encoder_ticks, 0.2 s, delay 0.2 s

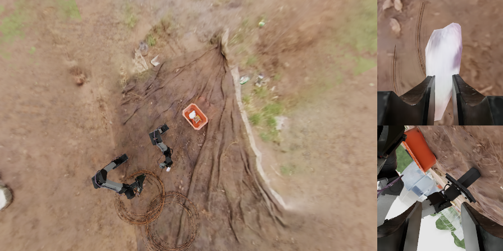R joints 6 108 62 -21 -56 55, 332 -120 209, 13 85 -52, -55 -37 -75, 41. L joints -13 107 44 34 28 40, 428 149 158, 65 -63 -43, -76 -52 -39, 15. Camera 384 466 1497, -16 12 -98, 61 79 0
2112,3278,2748,1803,1411,2677,41,1896,3268,2546,2439,2362,2504,15

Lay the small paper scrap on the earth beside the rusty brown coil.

2154,3221,2678,1955,1304,2988,42,1748,3190,2444,2646,2438,2608,0
